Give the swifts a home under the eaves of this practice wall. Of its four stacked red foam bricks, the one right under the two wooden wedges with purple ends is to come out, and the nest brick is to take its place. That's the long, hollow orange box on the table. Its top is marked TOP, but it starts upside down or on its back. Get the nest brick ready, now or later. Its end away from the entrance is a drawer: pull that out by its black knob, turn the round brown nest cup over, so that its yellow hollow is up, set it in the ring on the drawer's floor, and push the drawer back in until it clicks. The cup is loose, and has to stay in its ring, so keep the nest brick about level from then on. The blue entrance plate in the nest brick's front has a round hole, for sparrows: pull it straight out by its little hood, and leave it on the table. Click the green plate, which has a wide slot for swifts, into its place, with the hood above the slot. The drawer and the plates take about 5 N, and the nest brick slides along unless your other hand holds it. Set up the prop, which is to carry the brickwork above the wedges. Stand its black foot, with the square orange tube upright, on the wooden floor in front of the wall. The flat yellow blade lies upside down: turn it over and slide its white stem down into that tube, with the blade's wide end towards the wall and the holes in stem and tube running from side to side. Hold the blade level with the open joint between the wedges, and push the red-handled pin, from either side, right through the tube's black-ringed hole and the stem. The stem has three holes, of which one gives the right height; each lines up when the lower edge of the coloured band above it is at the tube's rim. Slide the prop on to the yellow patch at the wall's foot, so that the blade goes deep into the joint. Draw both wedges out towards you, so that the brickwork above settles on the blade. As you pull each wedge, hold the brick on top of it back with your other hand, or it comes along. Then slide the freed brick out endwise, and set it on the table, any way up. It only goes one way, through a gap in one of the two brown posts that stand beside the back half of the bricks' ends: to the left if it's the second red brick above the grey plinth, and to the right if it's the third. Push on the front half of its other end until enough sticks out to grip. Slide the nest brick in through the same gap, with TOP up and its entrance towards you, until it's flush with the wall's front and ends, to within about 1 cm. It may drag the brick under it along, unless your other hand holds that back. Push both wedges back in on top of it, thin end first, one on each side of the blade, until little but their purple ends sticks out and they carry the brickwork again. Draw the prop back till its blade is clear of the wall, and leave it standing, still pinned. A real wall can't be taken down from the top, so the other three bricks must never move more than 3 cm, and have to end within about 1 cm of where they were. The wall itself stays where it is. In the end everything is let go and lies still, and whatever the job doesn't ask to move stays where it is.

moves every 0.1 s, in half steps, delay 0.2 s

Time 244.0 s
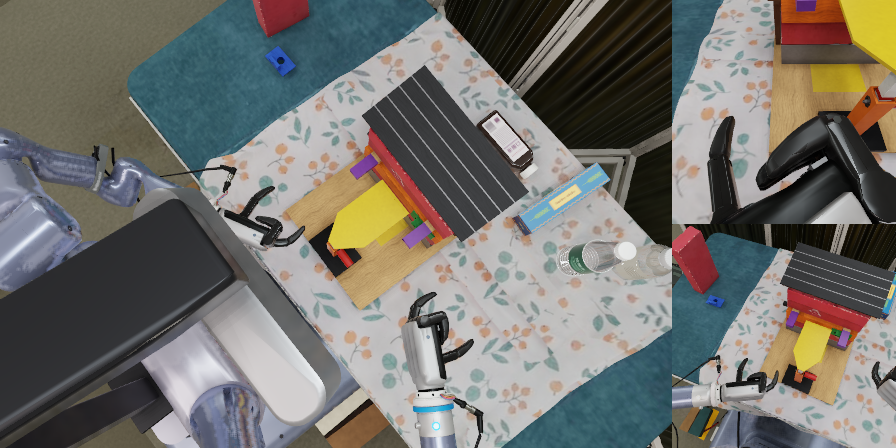C581 R547730241561565545440500580094e507684135 L471747294562564546560500420092e361693306

L490494512
L493492512
L494492511
L498496506
hold
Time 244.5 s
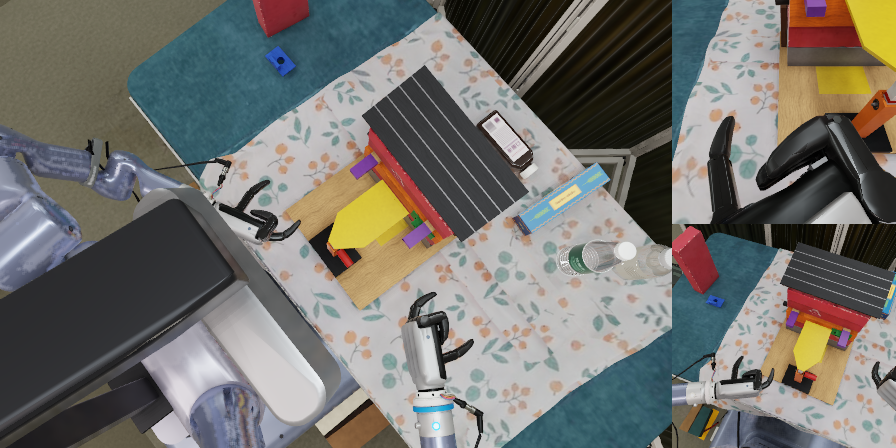C581 R547730241561565545440500580094e507684135 L469746297561564546560500420092e360691307

hold
hold
hold
hold
hold
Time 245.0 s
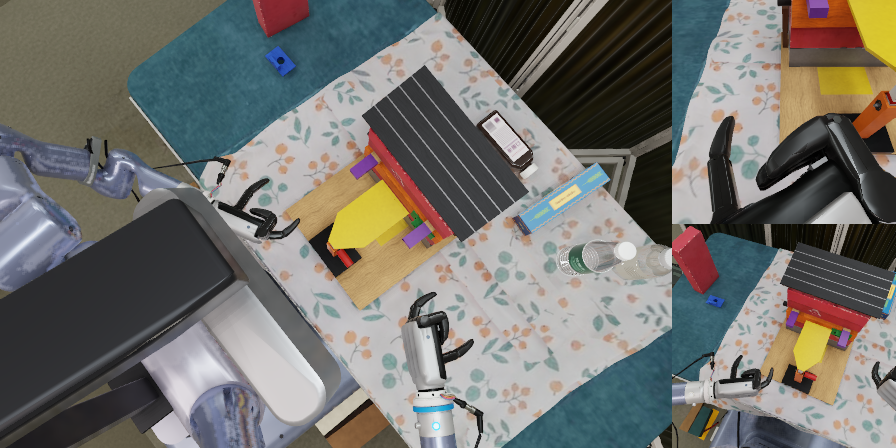C581 R547730241561565545440500580094e507684135 L469745297561564546560500420092e360690307

hold
hold
hold
hold
hold
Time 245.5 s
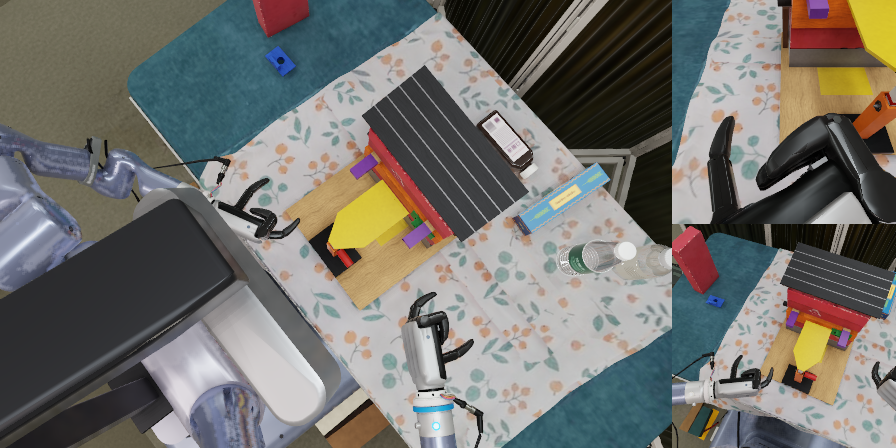C581 R547730241561565545440500580094e507684135 L469745297561564546560500420092e360690307

hold
hold
hold
hold
hold
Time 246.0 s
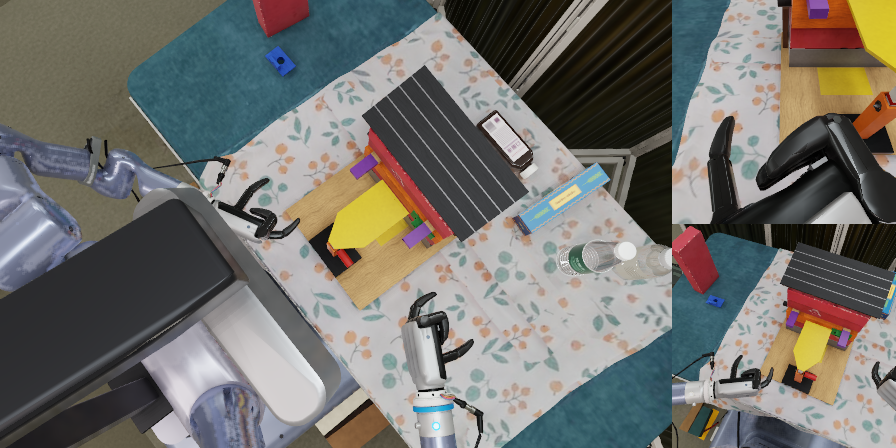C581 R547730241561565545440500580094e507684135 L469745297561564546560500420092e360690307

done
